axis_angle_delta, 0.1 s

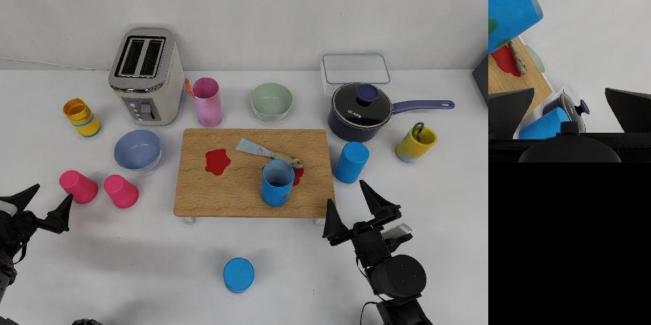R 287 -217 191, 96 26 3, 12 -52 85, 87. L 316 451 127, 93 -27 -26, 27 96 0, 88. Camera 43 -12 789, 47 1 -88, 1 -100 -1

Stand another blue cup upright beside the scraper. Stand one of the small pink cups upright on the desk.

right position: 0.0 0.0 0.2; rotation: -0.96 -0.28 -0.04 33.7; gripper: 8.8
left position: -0.1 0.4 -0.9; rotation: -0.27 -0.95 -0.16 3.1; gripper: 8.8
